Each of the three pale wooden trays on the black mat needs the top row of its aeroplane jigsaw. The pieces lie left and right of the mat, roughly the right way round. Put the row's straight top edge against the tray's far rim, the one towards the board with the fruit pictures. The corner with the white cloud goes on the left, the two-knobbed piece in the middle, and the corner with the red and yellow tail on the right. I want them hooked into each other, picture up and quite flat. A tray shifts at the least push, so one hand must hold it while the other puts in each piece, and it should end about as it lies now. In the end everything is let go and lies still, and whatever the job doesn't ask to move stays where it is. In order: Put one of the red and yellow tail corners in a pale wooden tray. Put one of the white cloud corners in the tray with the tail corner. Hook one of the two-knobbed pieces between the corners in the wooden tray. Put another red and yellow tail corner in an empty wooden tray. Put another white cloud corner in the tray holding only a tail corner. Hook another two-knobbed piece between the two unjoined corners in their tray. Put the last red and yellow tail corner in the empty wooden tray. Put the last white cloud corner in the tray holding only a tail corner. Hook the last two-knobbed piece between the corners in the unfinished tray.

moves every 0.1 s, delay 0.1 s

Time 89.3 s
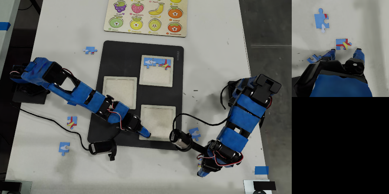C570 R548663264497600498533503594047 L510663282578550461456587523002

R506506498 L499508503
R506503498 L498508503
R506502497 L498508503
R506502497 L498509503
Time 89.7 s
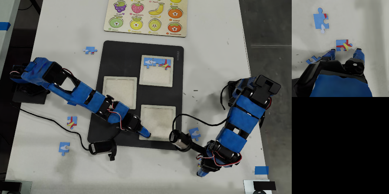C570 R548665264497600498533503594047 L510663282578550461456587523002

R505501497 L499508503
R505501497 L498509503
R503501498 L498509503
R502500499 L498509503
L498509503
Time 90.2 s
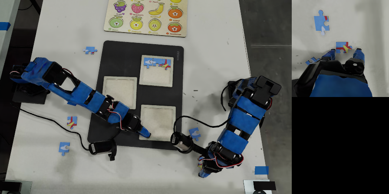C570 R550665263498600498531502595047 L510663282578550461456587523002

L498509503
L498509503
R501507500500501500500 L498509503
R502514500 L498509503
R502514502 L498509503
R501511502 L498509503
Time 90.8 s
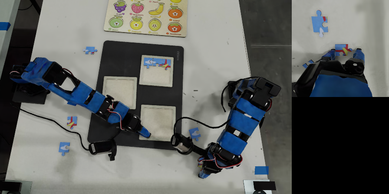C570 R550668263497600498530503595047 L510663282578550461456587523002

R501506501500502500483 L498509503
R501503502501502500483 L498509503
R501503503502501499489 L498509503
R501503503502501499495 L498509503
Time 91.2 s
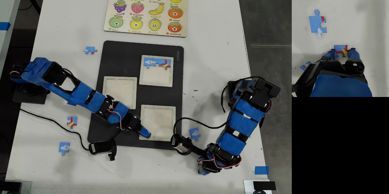C570 R550670262496600496530505595036 L510663282578550461456587523002

R501503503502501499495 L498509503
R501503503502501499495 L498508503
R501498501501501500505 L498509503
R500493500 L499508503
R499488499 L498508503
R499485497 L498509503
R487480503497499502500 L498509503
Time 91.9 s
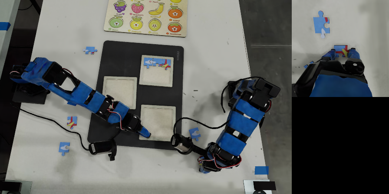C570 R550669264499600500530500595036 L510663282578550461456587523002

R476476510497498502500 L498509503
R469481518498498502500 L498509503
R466487523498499502500 L498509503
R468489524499499501500 L498509503
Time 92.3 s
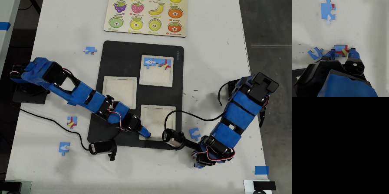C570 R544663268498600499523501597036 L510663282578550461456587523002

R470492527499498501500 L498509504
R472496529499498501500 L498509503
R474499532500499500500 L498508503
R476498532500498501500 L498509503
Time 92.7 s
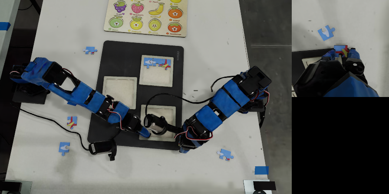C570 R533662279498600499516501599036 L510663282578550461456587523002

R478499533499498501500 L498509503
R480498530499499502500 L498509503
R485498522 L498509503
R489500519499501501500 L498509503
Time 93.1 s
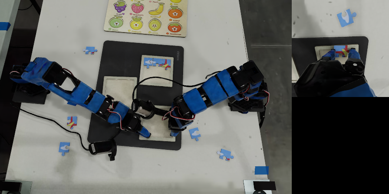C570 R527663290500600500511500599036 L510663282578550461456587523002

R490501518499499501500 L498509503
R491501518 L498509503
R492501515499501502500 L498508503
R493500513 L498509503
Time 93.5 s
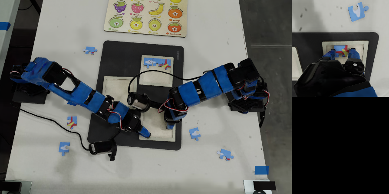C570 R524664296499600500508500600036 L510663282578550461456587523002

R495500510 L498508503
R496501507 L498509503
R496504506 L498508503
R496505506 L498509503
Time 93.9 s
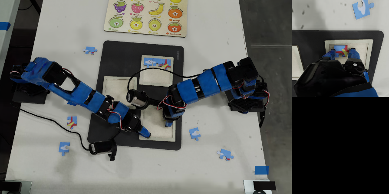C570 R524666297499600500507500600036 L510663282578550461456587523002

R497503506 L498509503
R497501505 L498509503
R496500505 L499508503
R496498505 L498509503
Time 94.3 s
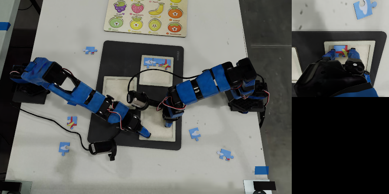C570 R524667297499600500508500600036 L510663282578549461456587523002

R496498505 L498508503
R496498505 L498508503
R497498505 L498509503
R497498503 L498509503
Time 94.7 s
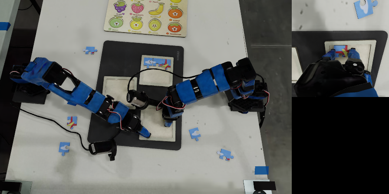C570 R524667298499600500508500600036 L510663282578549461456587523002

R498498502 L498509503501499503500
R498499502 L498509503
R499499501 L498508503
L498509503
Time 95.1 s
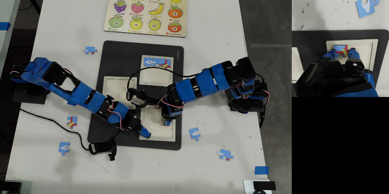C570 R524667298499600500509500600036 L510663282578549461456587523002

L498509503
L498509503
R499500500500499500514 L498509503
R500500500500499500507 L498508503
L498508503
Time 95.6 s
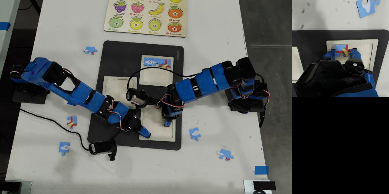C570 R524667298499600500509500600042 L510663282578549461456587523002

L498509503
L498508503
L498509503
L498509503
R494500510500499499508 L498508503
R488500521500498499508 L498509503
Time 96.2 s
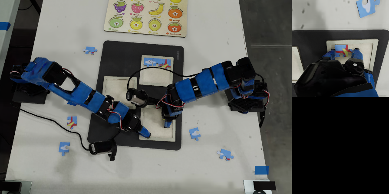C570 R523667299499600500508501600044 L510663282578549461456587523002

R491505516500500499506 L498509503
R498511505 L498509503
R500506501500499500500 L498508503
R499499501500500502500 L498509503
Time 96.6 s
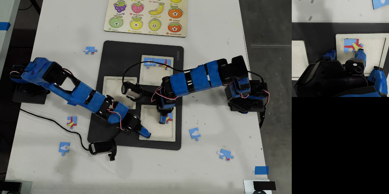C570 R520669304499600500507501600051 L510663282578549461456587523002

R505499505 L498509503
R511501508 L498509503
R511501508 L498509503
R509501506 L498508503
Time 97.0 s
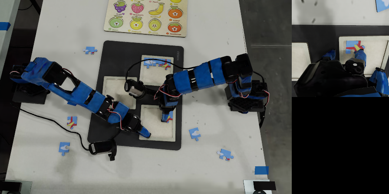C570 R523669306498600499507501600051 L510663282578549461456587523002

R504502505500500498500 L498509503
R502503505 L498509503
R501502504 L498509503
R501502503 L498509503
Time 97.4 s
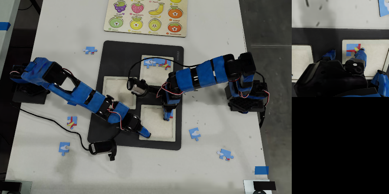C570 R523669307498600499506501600052 L510663282578549461456587523002

R500499496 L498508503
R499497491 L498508503
R499498491 L498509503
R500489494 L498508503
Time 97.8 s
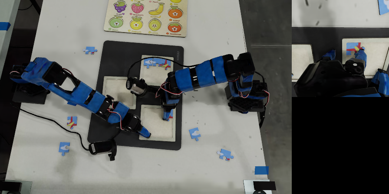C570 R523668307498600499507501600052 L510663282578549461456587523002

R501481494500498500500 L498509503
R499486494 L498508503
R499495494 L498508503
R502500494 L498508503
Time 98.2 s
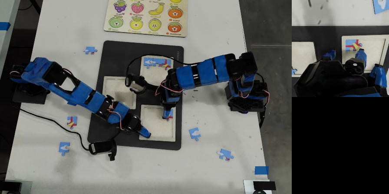C570 R522664307498600499508501600052 L510663282578549461456587523002

R502499494 L498509503
R501499494 L498509503
R501499494 L498508503
R501499497 L498509503
R501500498 L498509503
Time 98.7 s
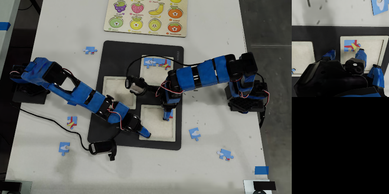C570 R523664306498600499506501600052 L510663282578549461456587523002

L498509503
L498509503
L498509503
L498509503
R506493493500498499494 L498509504
R513486486500495499494 L498509503
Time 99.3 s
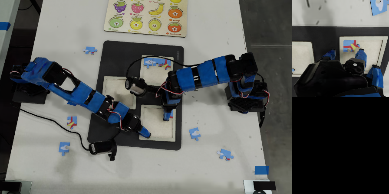C570 R524663304499600500506501600050 L510663282578549461456587523002

R518489478500491501500 L498509503
R522495474500490501500 L498509503
R519498478500491501500 L498509503
R521500481499490502500 L498509503
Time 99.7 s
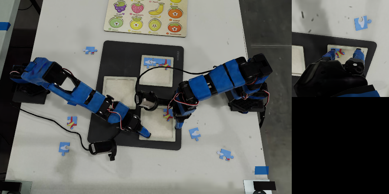C570 R530659296498600499494501600046 L510663282578549461456587523002

R523502482499490502500 L498509503
R523503483499490501500 L498509503
R512502490499495501500 L498509503
R510504493500496500500 L498509503
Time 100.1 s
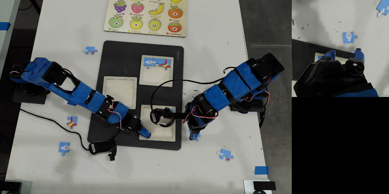C570 R539660289497600498481501598046 L510663282578549461456587523002

R511506494499495501500 L498508503
R512506494499495501500 L498509503
R509505495500497500500 L498509503
R506504497 L498509503
